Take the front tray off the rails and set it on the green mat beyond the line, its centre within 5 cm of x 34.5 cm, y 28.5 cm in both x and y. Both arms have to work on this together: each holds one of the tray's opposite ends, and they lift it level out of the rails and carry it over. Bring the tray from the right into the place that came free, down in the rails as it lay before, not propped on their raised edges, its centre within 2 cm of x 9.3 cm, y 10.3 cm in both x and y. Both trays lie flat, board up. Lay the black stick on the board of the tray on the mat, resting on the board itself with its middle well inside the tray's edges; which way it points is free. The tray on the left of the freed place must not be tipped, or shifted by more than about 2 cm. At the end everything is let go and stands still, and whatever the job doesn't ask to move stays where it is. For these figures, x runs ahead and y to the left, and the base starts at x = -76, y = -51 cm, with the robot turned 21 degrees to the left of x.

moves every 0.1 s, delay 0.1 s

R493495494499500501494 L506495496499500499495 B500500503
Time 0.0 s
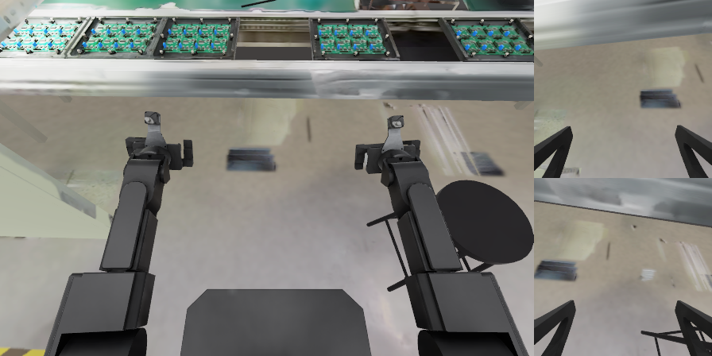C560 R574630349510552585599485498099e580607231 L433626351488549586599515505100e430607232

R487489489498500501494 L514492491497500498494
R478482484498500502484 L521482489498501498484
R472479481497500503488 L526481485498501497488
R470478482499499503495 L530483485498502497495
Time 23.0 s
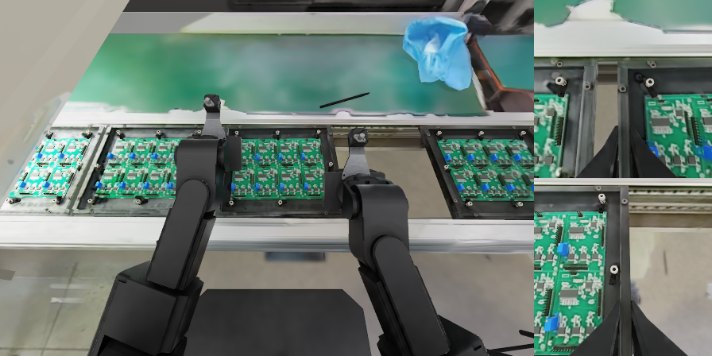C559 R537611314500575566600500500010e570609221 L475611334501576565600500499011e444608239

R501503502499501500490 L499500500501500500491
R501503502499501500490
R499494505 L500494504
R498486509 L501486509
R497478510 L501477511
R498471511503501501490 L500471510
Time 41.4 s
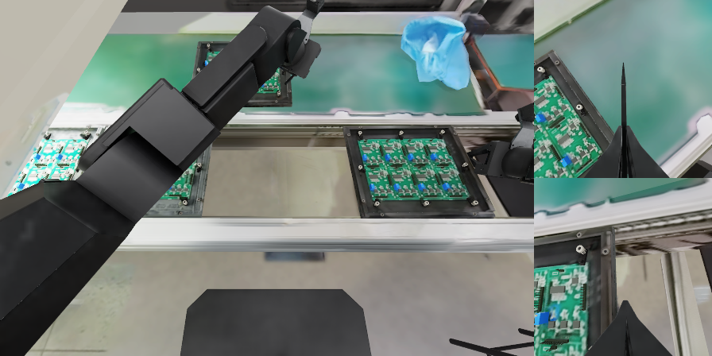C559 R612613330488574566598519496000e626577221 L519588378535573559581507442004e445569299

R450504498499496501500 L465495507501483496497
R451502497500497501500 L463495506501483497497
R450501497500496502500 L462496505501484497497
R451501498500496501500 L464497507501484497497
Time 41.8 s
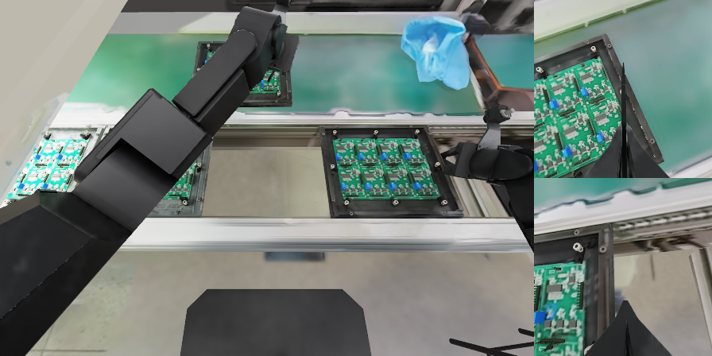C559 R597613330488575565598520496000e620583223 L506587382521572566594505465004e443572297

R453501499500497501500 L470504509501490498497
R452501498500497502500 L478511510500496499497
R452500497500497502500 L477518512499497500497
R452500497500497502500 L477522512498497499497
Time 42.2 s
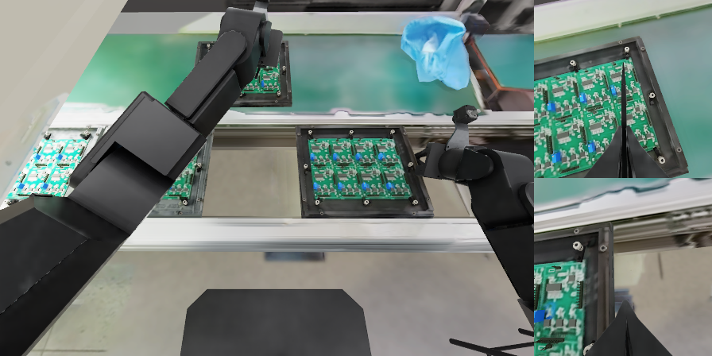C559 R583614330488575565598520496000e613589226 L497587386514570570597504476004e441573296

R453500497500497501500 L479519509498498499497
R453499497500497501500 L483516507
R454499497500497502500 L488512505
R454499497500497502500 L491509503
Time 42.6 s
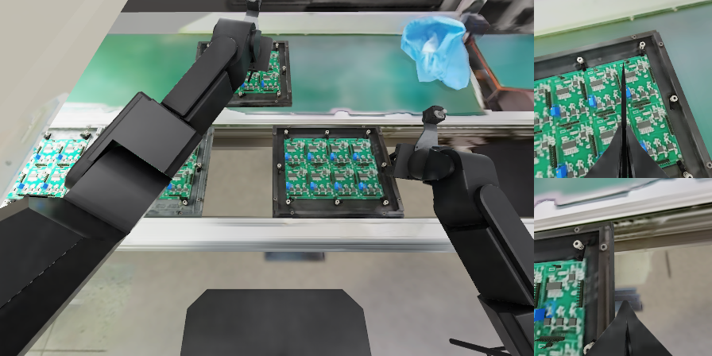C559 R568614330488575565598519496000e605595231 L493593389514570570597504477004e439573295

R455498497501497501500 L494505503
R455500499501497501500 L495504503
R455501500500497501500 L496503503
R456503501 L498502504
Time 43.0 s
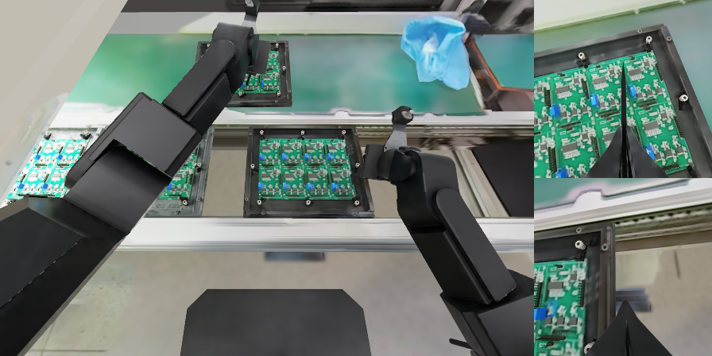C559 R553614330487575565598520497000e596600235 L491595390513571569597504477004e439573295

R471503502e478509506 L499502504
R476503500e480508503 L499502503
R480503499 L499501504
R477502498 L499500504
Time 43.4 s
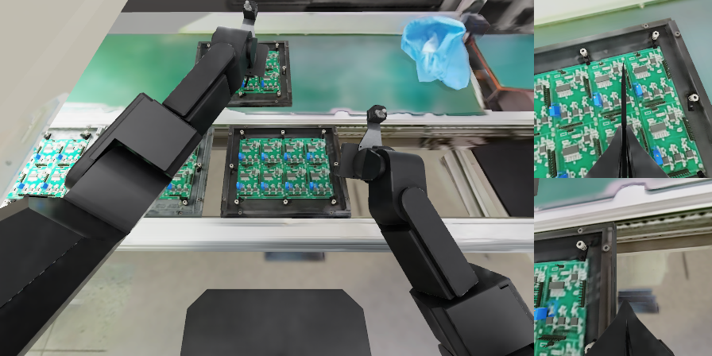C559 R543614331486574566598520498000e588603238 L490598391512571569597505478004e439573295

R480504498 L500498503
R484505500 L502497504
R487506501 L503497505
R486505500 L503497505
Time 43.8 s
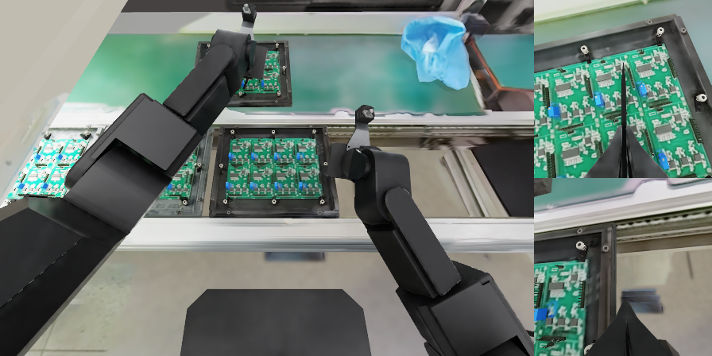C559 R538614331486574566598521498000e584604239 L489600392512572569597505478004e439573295

R486504498 L505495505
R487504497 L506494505
R488504497 L506496505
R487506498 L506497505
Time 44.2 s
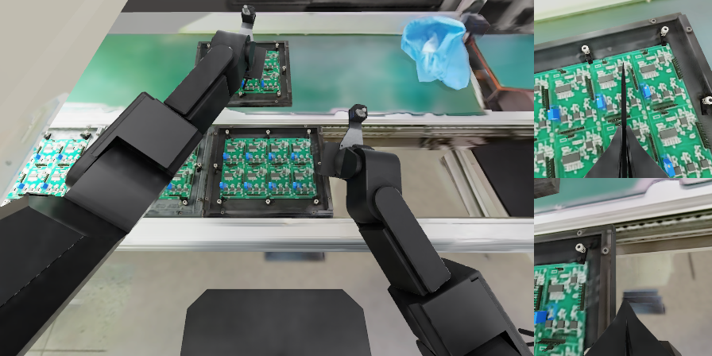C559 R535614331486574566598521498000e581605241 L489600393511572569597505478004e440573296

R488505497 L506498505
R490505497 L505498503
R490504496 L504498501
R491504496 L504498501
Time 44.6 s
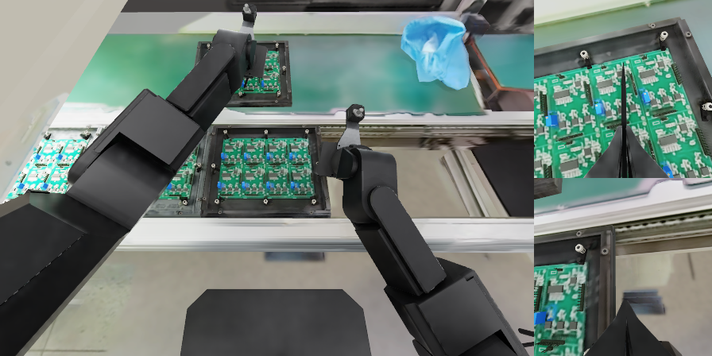C559 R534614331487574566598520497000e580605241 L489600394512571569597505478004e441572297

R491503496 L504498501
R500500500500500500500 L500500500500500500497
hold
hold
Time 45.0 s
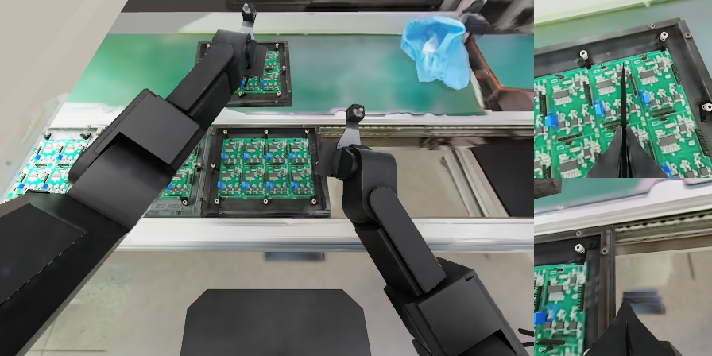C559 R534614331487574566598520497000e580605241 L490600394512571569598504478004e441572297

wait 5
R504498500 L501499500500500499514
R509495500 L500498500500500499513
R512488500501500497514 L500495500500500500510
R515482501502500494508 L500492500
R514474503504500491516 L500479498
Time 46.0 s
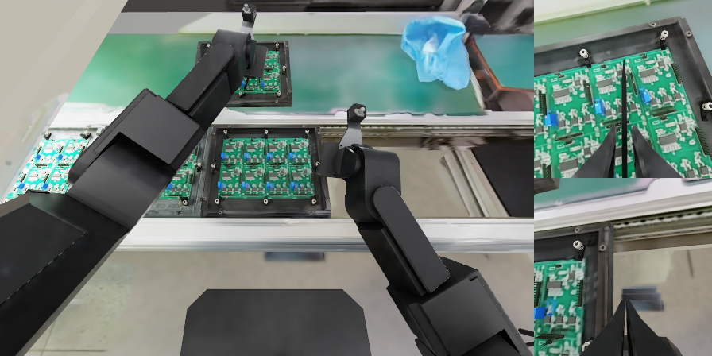C559 R535613330487576564598518498005e581604242 L489601394512572568598504478015e441572297

R511472503505500489510 L500466495
R507474502504499490518 L499468489504501499505
R507478502503499492513 L495479486504500500505
R508481502504500493507 L490493484
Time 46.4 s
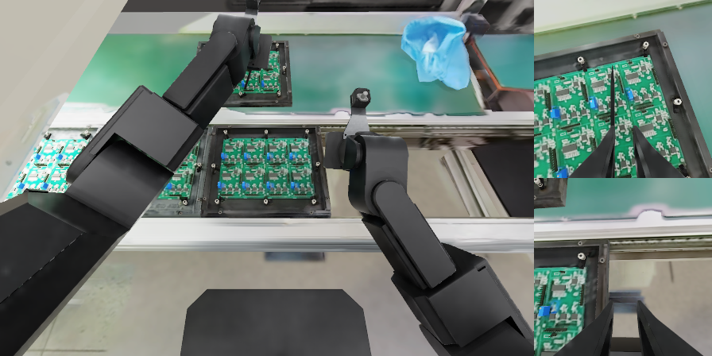C559 R538604331497575566600505499026e583603247 L492591390514572568597503478018e440572296

R507488502503500496500 L492504487
R504495501 L493503489500500500505
R505497501 L492499491501500500505
R506497501 L491499490
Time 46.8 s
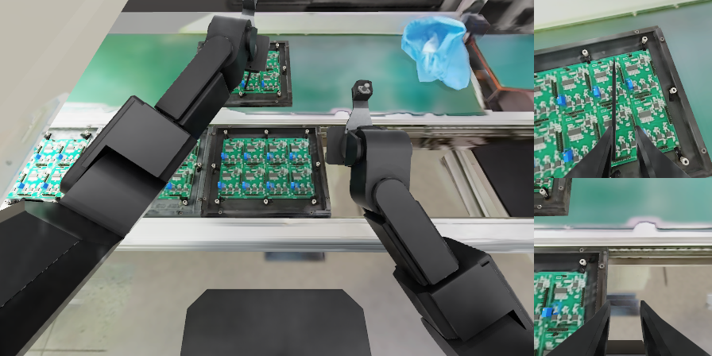C559 R538601331500574568600501499029e584602249 L492590386514571569597502477023e437574294

R505497501 L491502490
R505497501 L492502491
R504498501 L492500492
R503498500 L492501492
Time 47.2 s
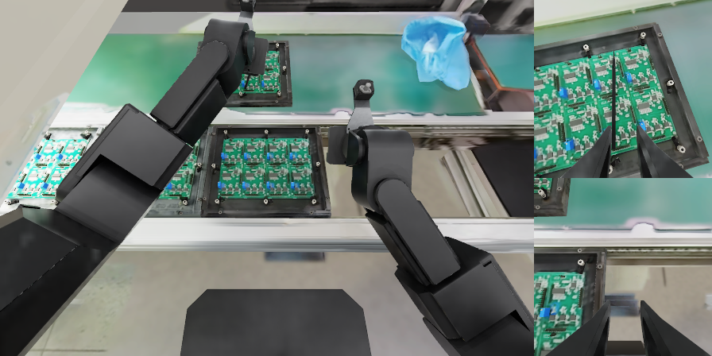C559 R539600331500573568600501499029e585601249 L491590382515571569597502477024e436576292

R502499500 L492502493
L492502496
L493502498
L492502499
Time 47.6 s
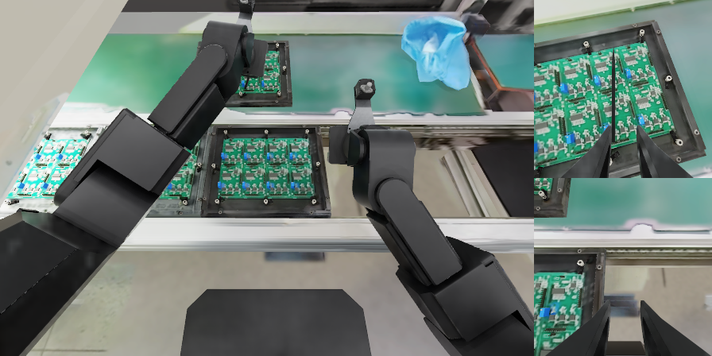C559 R539600331500573568600501499029e585601249 L491590381515571569597502477024e435577291

L493502499
L493502499
L494502499
L497502499
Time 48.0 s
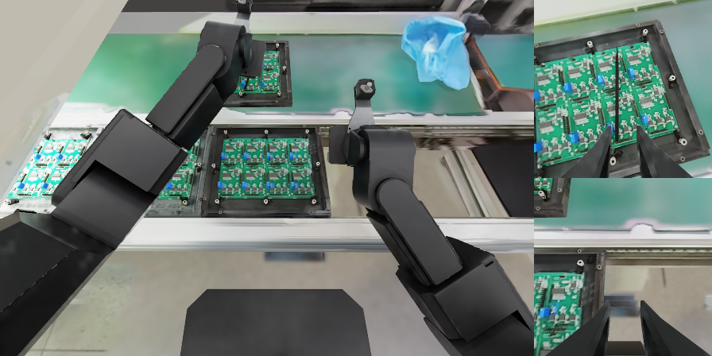C559 R539600331500573568600501499029e585601249 L489590381514571569597502478024e434577291

hold
hold
hold
hold
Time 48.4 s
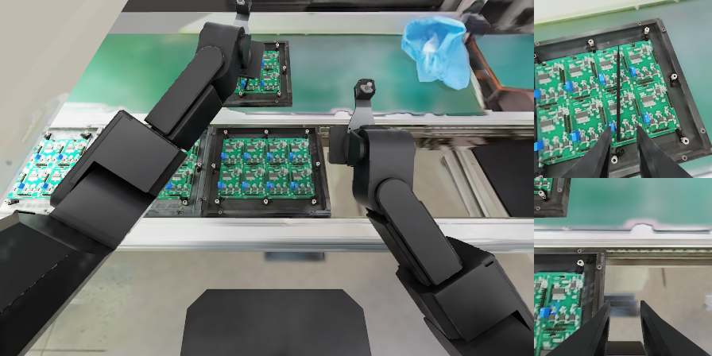C559 R539600331500573568600501499029e585601249 L489590380514571569597503478024e434577291

hold
hold
hold
hold
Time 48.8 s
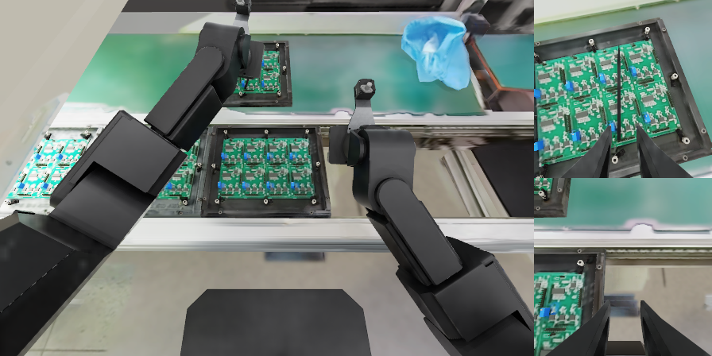C559 R539600331500573568600501499029e585601249 L489590380514571569597503478024e434577290

hold
hold
hold
hold
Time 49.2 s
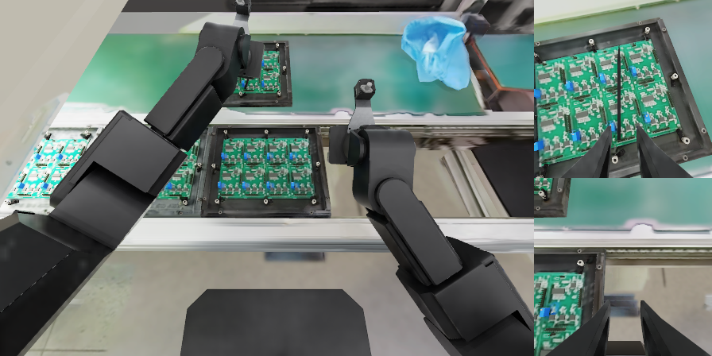C559 R539600331500573568600501499029e585601249 L489590380514571569598503478024e434577290

done
